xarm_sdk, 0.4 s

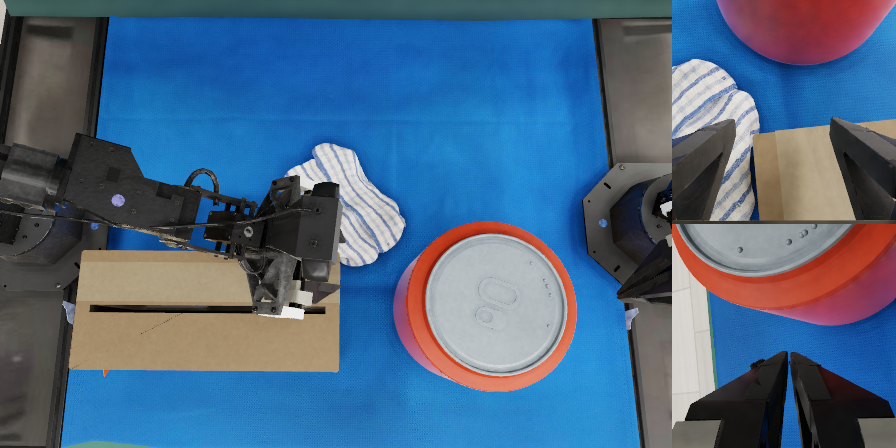R -115 -318 222, -26 60 -76, 91 -10 -39, 0. L -78 17 190, -9 -66 -75, -99 11 3, 51. Camera -164 10 793, 21 1 -98, 1 -100 -1
right.set_servo_cartesian([-115.4, -317.8, 222.3, -152.6, -31.3, 68.5])
right.set_gripper_position(0)
left.set_servo_cartesian([-78.0, 17.0, 189.8, 177.8, -41.7, -94.7])
left.set_gripper_position(850)

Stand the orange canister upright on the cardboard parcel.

right.set_servo_cartesian([-132.4, -312.0, 182.3, -167.1, -37.1, 74.6])
left.set_servo_cartesian([-96.6, -20.8, 172.1, 178.7, -35.6, -95.5])
